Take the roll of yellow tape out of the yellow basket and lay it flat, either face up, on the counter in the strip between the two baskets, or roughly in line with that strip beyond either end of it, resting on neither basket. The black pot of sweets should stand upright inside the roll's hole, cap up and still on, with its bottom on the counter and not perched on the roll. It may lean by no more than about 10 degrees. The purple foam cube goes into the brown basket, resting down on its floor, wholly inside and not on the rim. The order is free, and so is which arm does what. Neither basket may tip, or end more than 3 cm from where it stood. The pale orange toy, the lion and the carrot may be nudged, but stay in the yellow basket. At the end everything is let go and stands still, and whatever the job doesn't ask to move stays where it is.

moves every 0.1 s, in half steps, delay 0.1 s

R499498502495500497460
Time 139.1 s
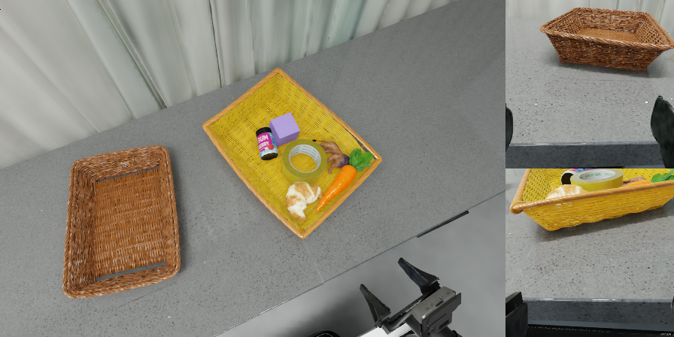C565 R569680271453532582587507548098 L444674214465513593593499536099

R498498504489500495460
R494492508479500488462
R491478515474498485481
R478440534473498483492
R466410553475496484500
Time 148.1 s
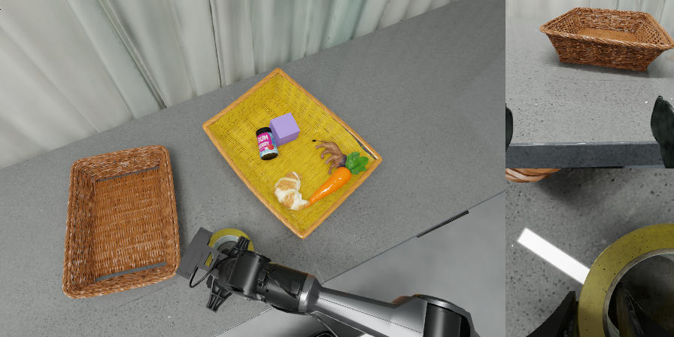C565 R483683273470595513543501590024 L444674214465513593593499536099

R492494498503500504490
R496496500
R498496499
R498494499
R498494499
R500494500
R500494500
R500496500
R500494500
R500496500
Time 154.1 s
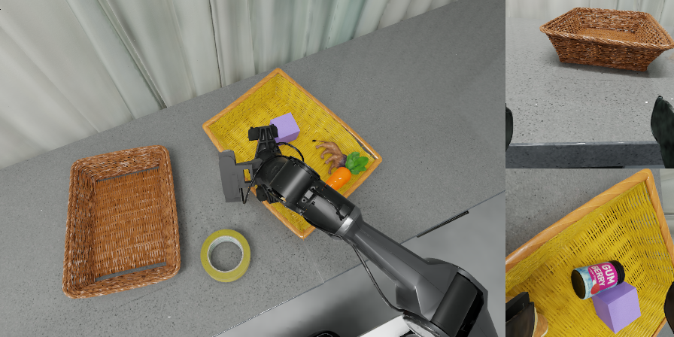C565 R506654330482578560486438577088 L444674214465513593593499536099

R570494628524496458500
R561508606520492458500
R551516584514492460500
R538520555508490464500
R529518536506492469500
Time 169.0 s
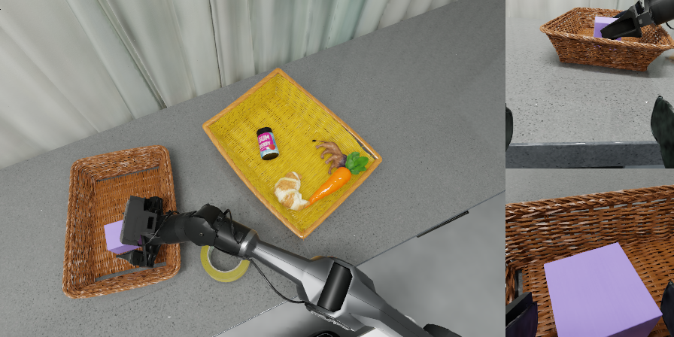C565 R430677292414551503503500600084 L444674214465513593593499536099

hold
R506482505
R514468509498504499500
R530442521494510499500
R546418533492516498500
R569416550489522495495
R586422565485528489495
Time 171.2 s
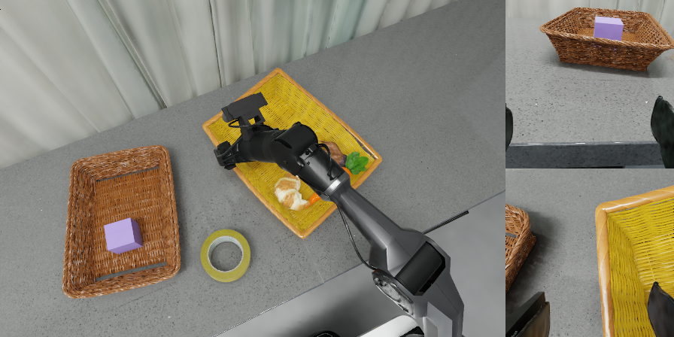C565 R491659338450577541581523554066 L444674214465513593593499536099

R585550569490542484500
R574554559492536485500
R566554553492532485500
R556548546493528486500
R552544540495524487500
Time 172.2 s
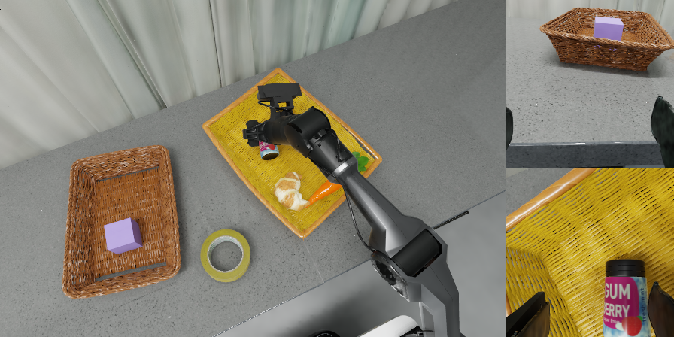C565 R508667350469583547595522523066 L444674214465513593593499536099

R522522515502504487500
R520522514502504487500
R520522514501504489500
R516520512500504491500
R512514508501502494500
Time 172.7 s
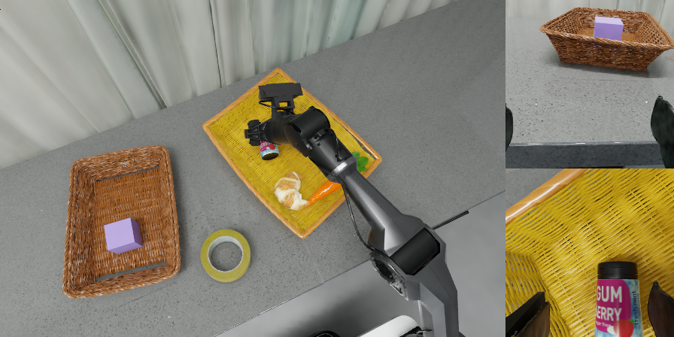C565 R509668352472584547595520522066 L444674214465513593593499536099

R506506505
hold
hold
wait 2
R497520516
R493536528498500499500
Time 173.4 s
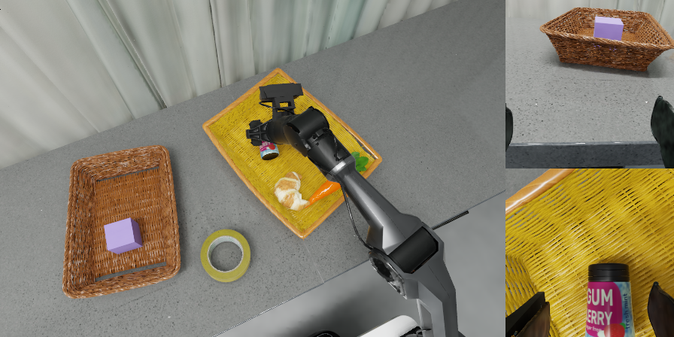C565 R510670353474584547596517522066 L444674214465513593593499536099

R493544534
R495532524
R494522517
R492514516
R492510516
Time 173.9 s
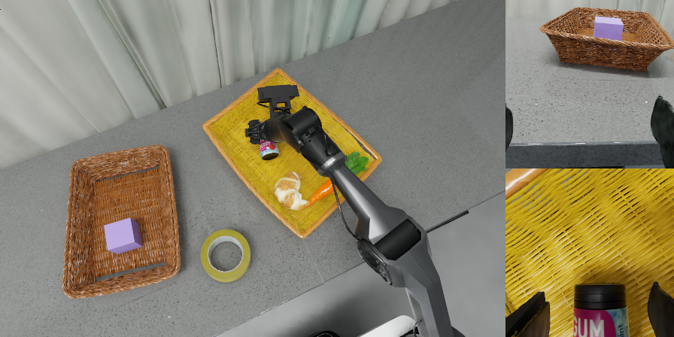C565 R510678358476585547596516521066 L444674214465513593593499536099

R494512513
R493510510
R494508508
R492506507
R495506506
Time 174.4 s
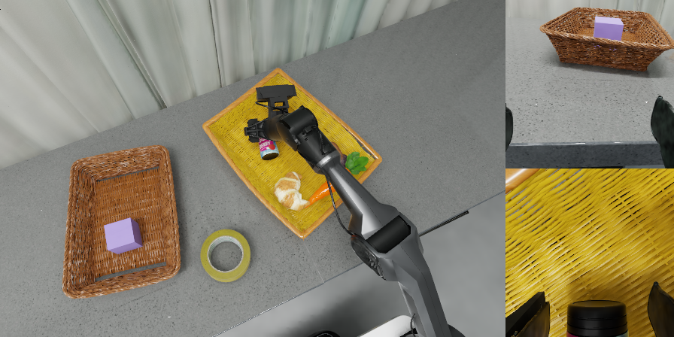C565 R509682361476585547596516521066 L444674214465513593593499536099

R494502504
R496496500499498502492
R496492498499498502492
R495488496501498503485
R495488496501498503485
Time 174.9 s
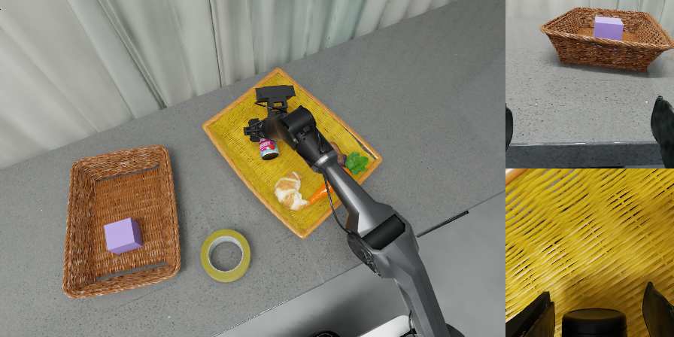C565 R509684362476585547597516520056 L444674214465513593593499536099

R495490496500498504485
R495486497501498503485
R496486500501498503485
R497486501502500501485
R500494500502500501492
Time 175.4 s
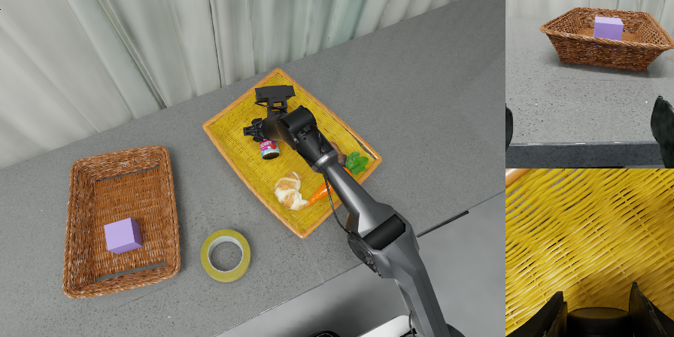C565 R509683362475585546596517521041 L444674214465513593593499536099

R501502498500500500492
R500502500500500500492
R498494504
R498492504
R499496502
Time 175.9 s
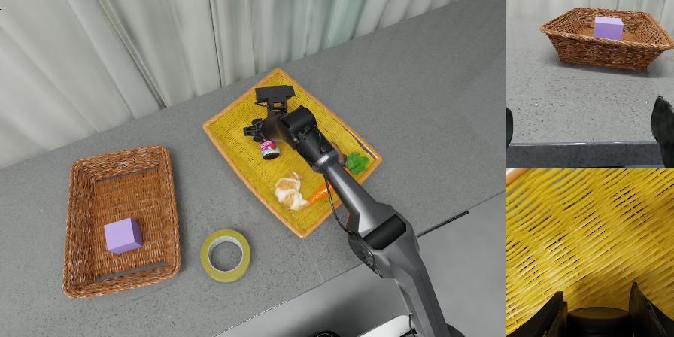C565 R509683362475585546596517521041 L444674214465513593593499536099

hold
hold
hold
hold
R500480496505498503490
R497460492511496505490
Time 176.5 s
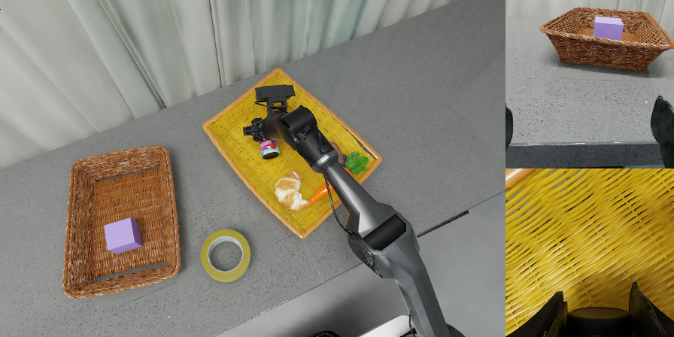C565 R509683362475585546596517521041 L444674214465513593593499536099

R493426488521492512490
R490400484528488515490
R486382478537486520490
R482376476543484522490
R475382464544484523490
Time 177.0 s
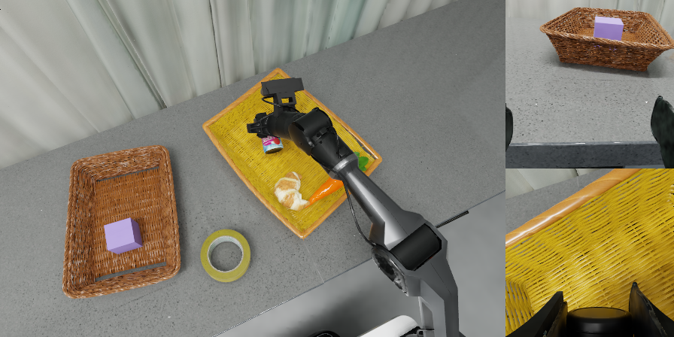C565 R509667359465574557593521530041 L444674214465513593593499536099

R469388457547482522490
R463406438545480521490
R456420424545478521490
R447444402543474520490
R440462388542472520490
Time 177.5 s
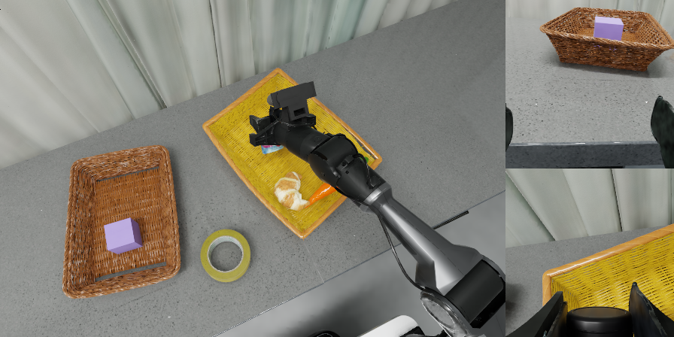C565 R504645344446547570584521550041 L444674214465513593593499536099

R436480377538472518490
R437492375535472519490
R437498375535474519490
R437498375534472521490
R440502383535474519490
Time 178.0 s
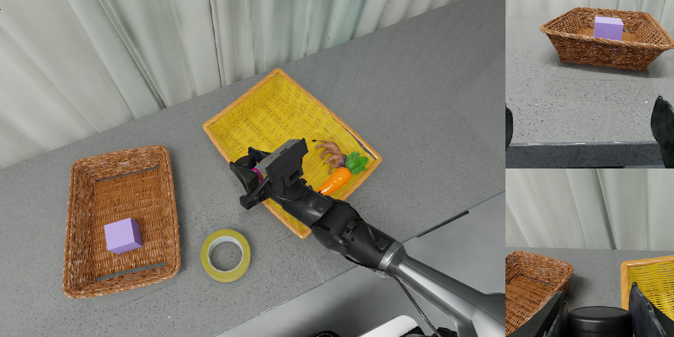C565 R493642316428524565569516571041 L444674214465513593593499536099

R444508389531476519490
R449518401530480516490
R453528412526482515490
R461538428522486510490
R462548440518488509490
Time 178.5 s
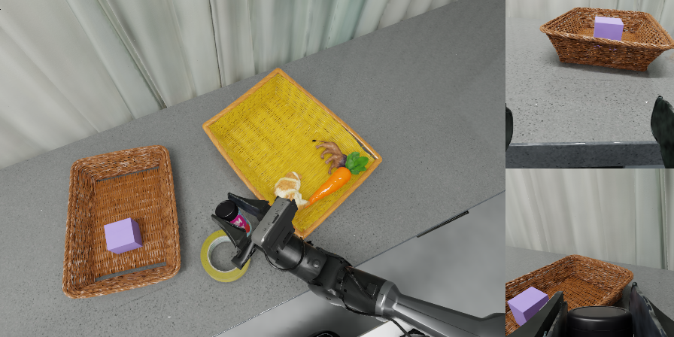C565 R486643296417506556556508582041 L444674214465513593593499536099

R466560455514492502490
R470566466511494501490
R474562475510496498490
R478556481507498499490
R481548489505498498490
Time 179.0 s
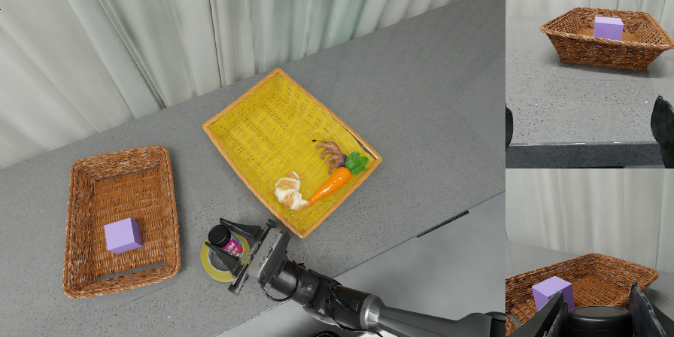C565 R483650286414500551551502586041 L444674214465513593593499536099

R483540494
R486534498
R486528498
R485526499
R487526500
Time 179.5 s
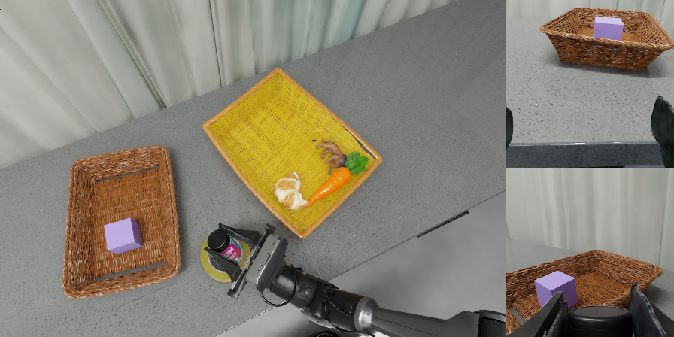C565 R482652285414499551551501586041 L444674214465513593593499536099

R487526500
R487526500
R489520499
R493510501
hold
R497496501
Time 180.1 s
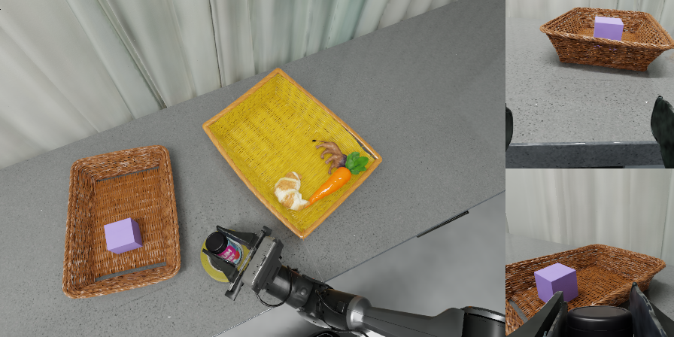C565 R481656285414500550550500586041 L444674214465513593593499536099

R500496500
R500496500
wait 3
R499504502
R497510501
R497514501
R497518501
R497518501
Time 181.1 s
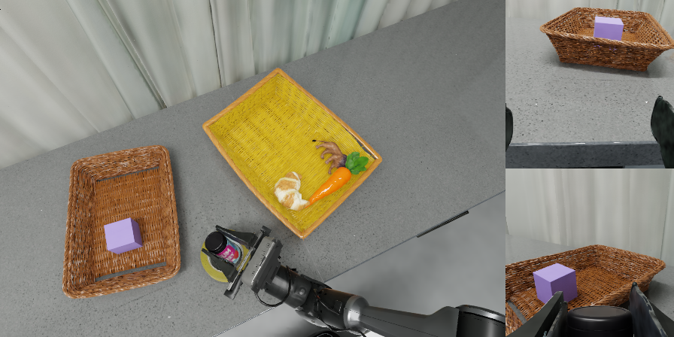C565 R480657285414499551551500586041 L444674214465513593593499536099

R497518501
R498520499
R498520499
R500520500
R500520500
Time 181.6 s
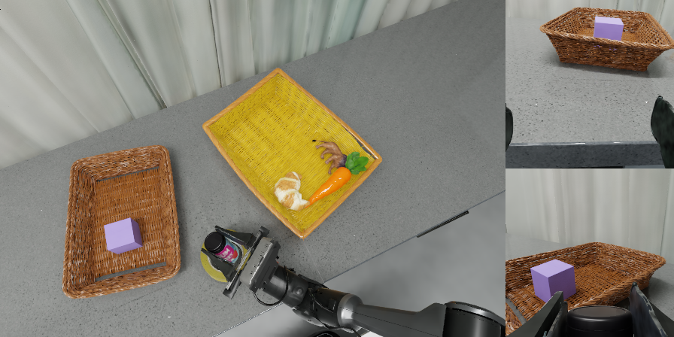C565 R480660286414499551551500586041 L444674214465513593593499536099

R498522499
R501522498
R501522498
R501522498
R501522498
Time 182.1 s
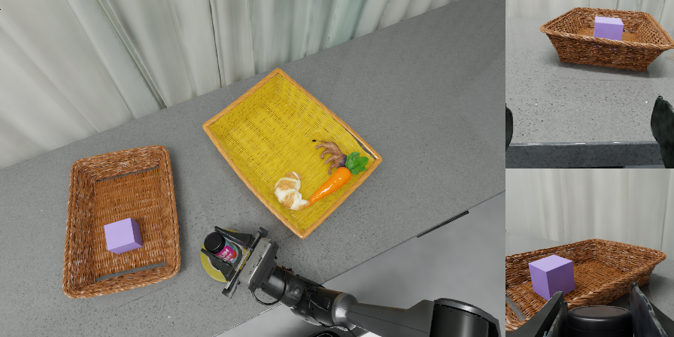C565 R479663286414498551551500586041 L444674214465513593593499536099

R501524498
R501524498
R501522498
R501522498
R503522499
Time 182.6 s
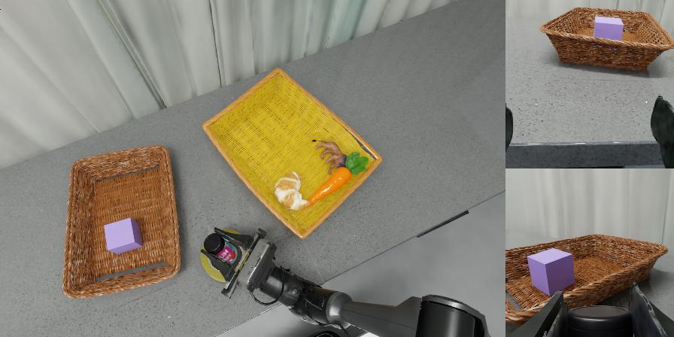C565 R478667286414499551551500586041 L444674214465513593593499536099

R504518497
R504516497
R504516497
R504518497
R504520497
